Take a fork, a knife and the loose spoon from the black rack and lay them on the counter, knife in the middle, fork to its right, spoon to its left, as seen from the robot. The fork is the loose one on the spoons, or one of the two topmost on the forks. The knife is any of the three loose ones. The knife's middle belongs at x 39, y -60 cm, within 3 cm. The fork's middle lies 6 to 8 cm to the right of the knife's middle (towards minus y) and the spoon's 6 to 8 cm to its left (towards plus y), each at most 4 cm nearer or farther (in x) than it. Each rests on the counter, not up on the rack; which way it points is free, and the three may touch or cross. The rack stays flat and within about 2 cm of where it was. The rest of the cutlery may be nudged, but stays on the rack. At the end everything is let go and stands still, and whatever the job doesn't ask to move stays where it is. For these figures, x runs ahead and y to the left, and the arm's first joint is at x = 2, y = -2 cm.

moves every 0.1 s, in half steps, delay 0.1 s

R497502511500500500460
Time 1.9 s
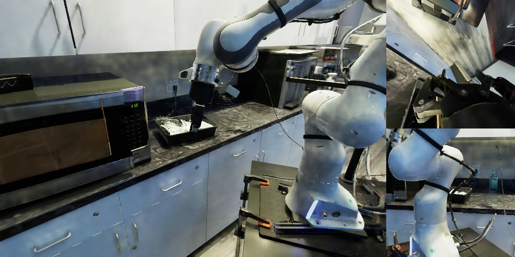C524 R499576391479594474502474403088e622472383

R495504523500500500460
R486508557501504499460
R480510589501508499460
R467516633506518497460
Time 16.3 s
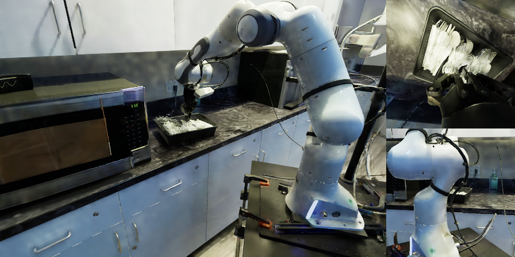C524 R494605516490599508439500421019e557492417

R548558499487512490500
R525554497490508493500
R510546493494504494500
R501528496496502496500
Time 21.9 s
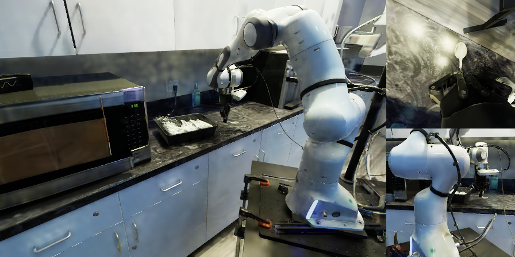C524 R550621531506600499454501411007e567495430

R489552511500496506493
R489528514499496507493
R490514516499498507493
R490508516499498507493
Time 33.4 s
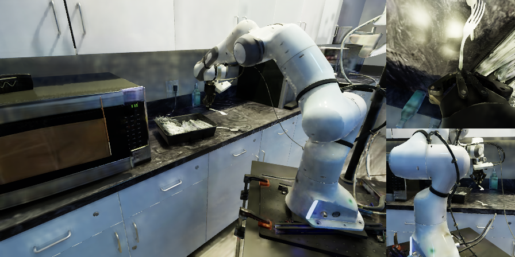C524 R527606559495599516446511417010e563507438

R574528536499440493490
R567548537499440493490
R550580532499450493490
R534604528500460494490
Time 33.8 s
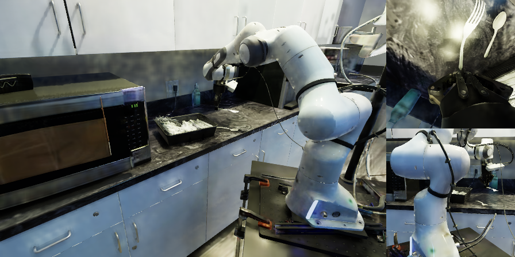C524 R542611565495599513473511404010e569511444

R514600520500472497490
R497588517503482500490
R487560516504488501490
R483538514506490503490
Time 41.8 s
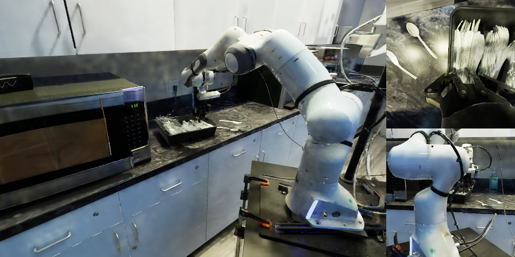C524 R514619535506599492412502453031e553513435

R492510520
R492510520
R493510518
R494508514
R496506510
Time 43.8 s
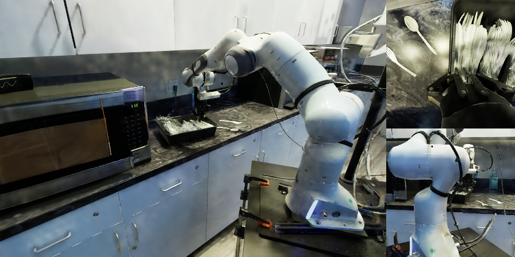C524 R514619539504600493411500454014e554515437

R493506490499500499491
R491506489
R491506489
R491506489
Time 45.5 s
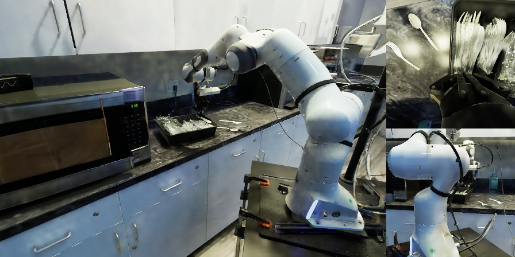C524 R512611541501600498412500453004e555511435

R511454472
R511468474
R511472477
R510472479
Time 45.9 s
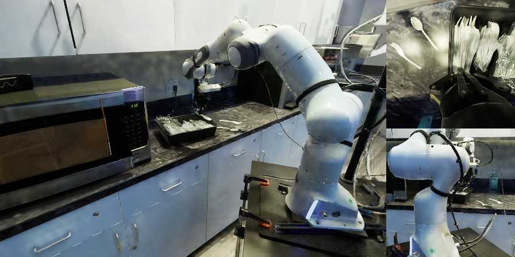C524 R512608540500600498412499453004e555508434

R508470480
R507470482
R507476484
R506486489
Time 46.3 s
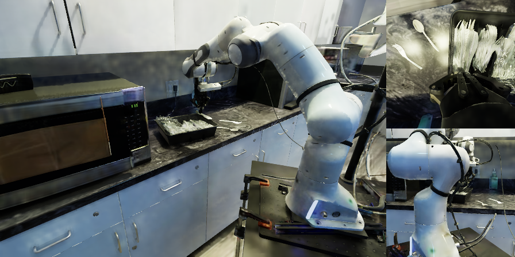C524 R512605539501600499412500453004e556506432

R504496493
R503504497
R501506501
R499504504
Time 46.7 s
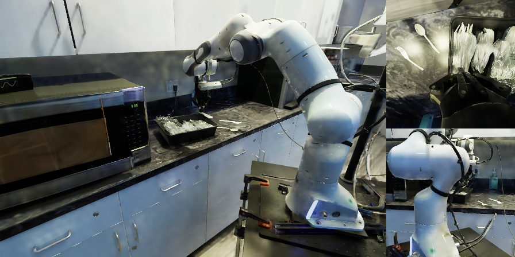C524 R513604537501600498411500454004e556504431

R497502506
R497502506
R497502506
R497502506
R497502506
R497502506
R506502508
R514502511500496500496
R540504519500486500496
R564504526501474501496
R584506532500460503496
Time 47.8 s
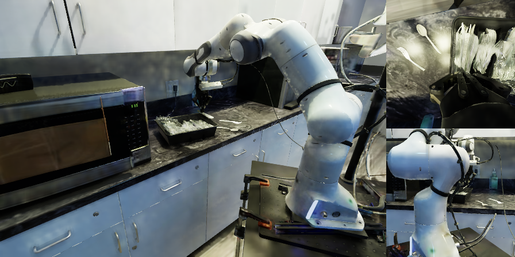C524 R516604538502600498412501452004e557504432

R592506532500452503496
R594508527501446504496
R589508523500444506496
R582516516501442507496
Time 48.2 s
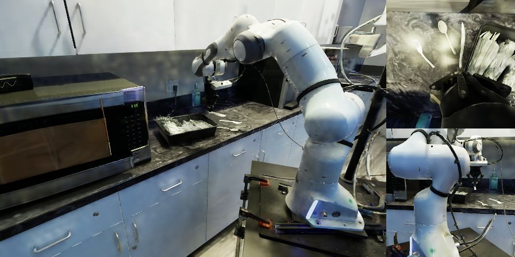C524 R530605544503600499424502435004e561504435

R579520513501442507496
R571534511501442507496
R564546506500442506496
R550566504500450506496
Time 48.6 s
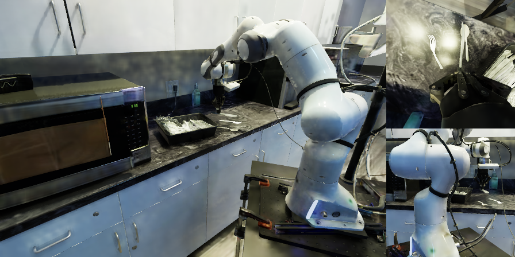C524 R542610548503600499444501417004e566504438

R537582502500458506496
R521584501501472504496
R510578501501482504496
R501558501501490504496
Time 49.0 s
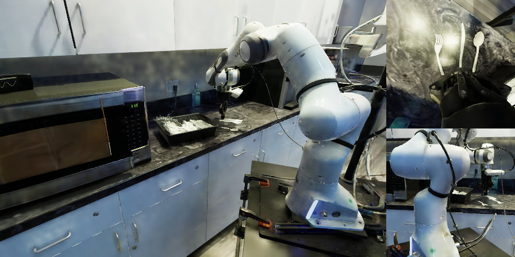C524 R549620549502600499459500409004e568507441

R496540501503492506496
R494520503503494506496
R494508503501494507496
R497502503501496507496
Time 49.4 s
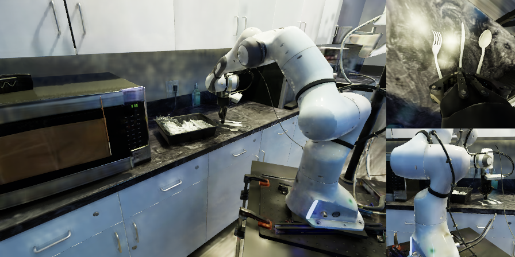C524 R549627549503600499461500408004e567510443

R497502503501496507496
R497502503501496507515
R497500503501496507515
R496500501501496507515
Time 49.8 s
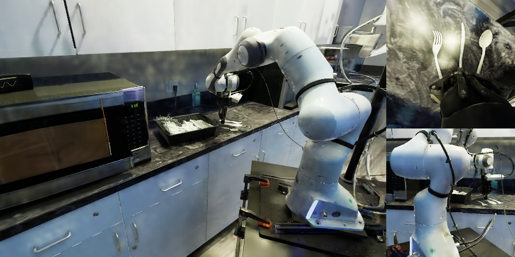C524 R549627549503600499461500408008e568510443

R497500500500498506506
R497500497
R499500496
R499498496
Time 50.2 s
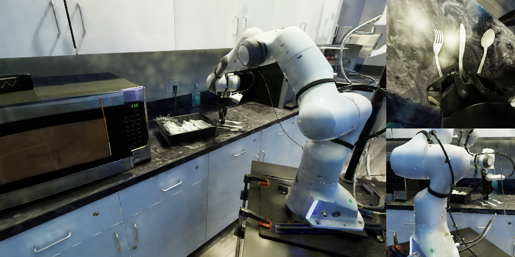C524 R549627549500600499462500407019e568510443

R499498496
R499498496
R501498496
R500498497
R500496497
R500496497
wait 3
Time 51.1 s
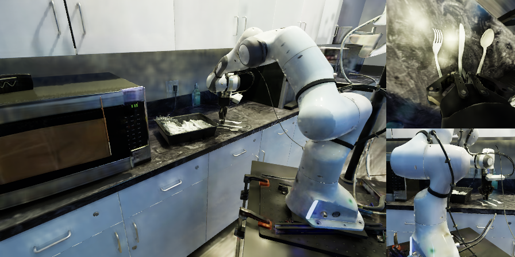C524 R549627549500600499462499407019e568509443

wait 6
R501488501
R501476501
R501438501
R503406500
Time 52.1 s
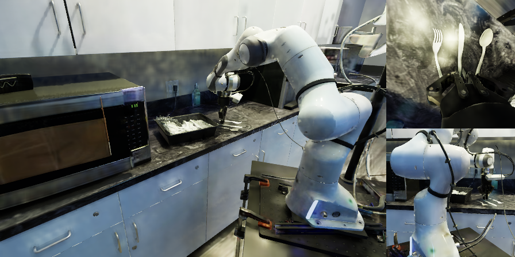C524 R548625549499600500463500407019e569508442

R501382499
R503368497
R504392499
R506420500497500494500
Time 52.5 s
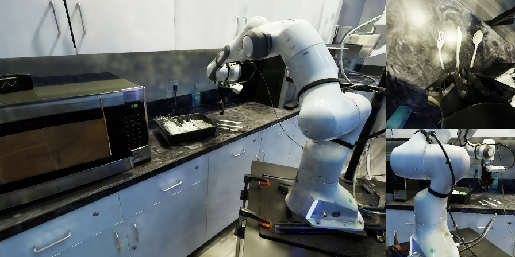C524 R547609550497600501463500407019e570502439

R509458503497502492500
R511486503497502492500
R511500503497502489500
R511502503497502489500
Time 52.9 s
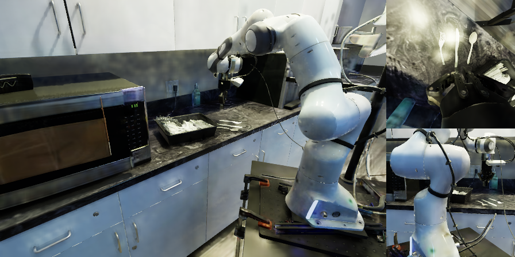C524 R546602550496600501463499407019e572499437

R511502503497502492500
R510502504497504492500
R510500507499504493500
R506500508500502494500
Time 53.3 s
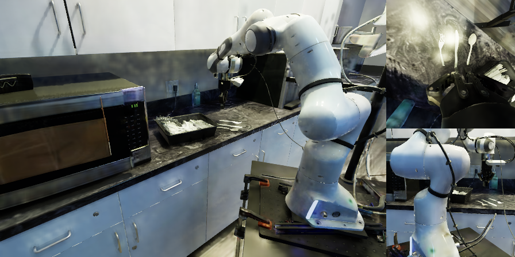C524 R547602549498600500463499407019e572499437

R500502508
R499504507
R499504504
hold
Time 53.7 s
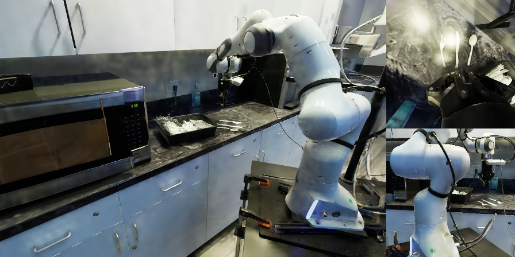C524 R547602550500600500462500407019e571500437

hold
hold
hold
hold
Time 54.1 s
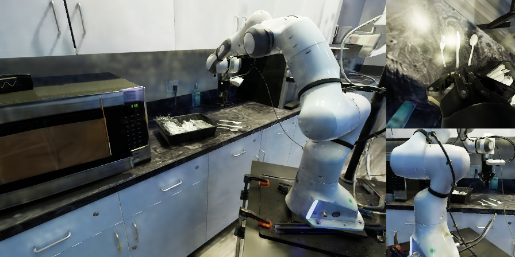C524 R548602550500600500462500407019e571500438

hold
hold
hold
hold
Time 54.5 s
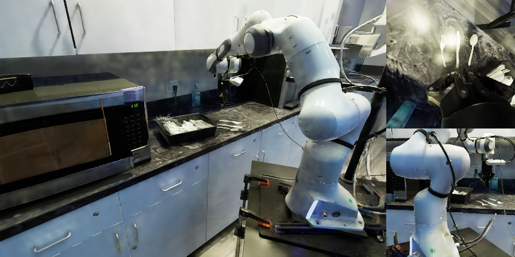C524 R548602550500600500462500407019e571500438

hold
hold
hold
hold
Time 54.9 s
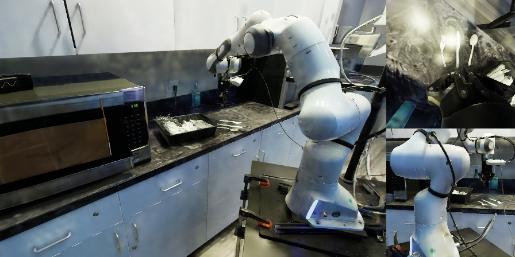C524 R548602550500600500462500407019e571500438

hold
hold
hold
hold
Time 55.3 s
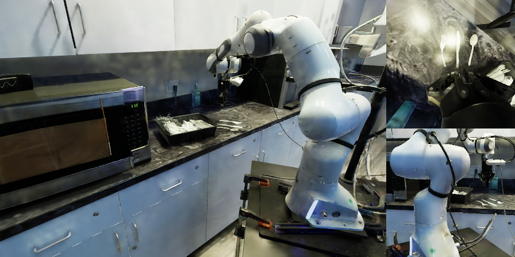C524 R548602550500600500462500407019e571500438

done
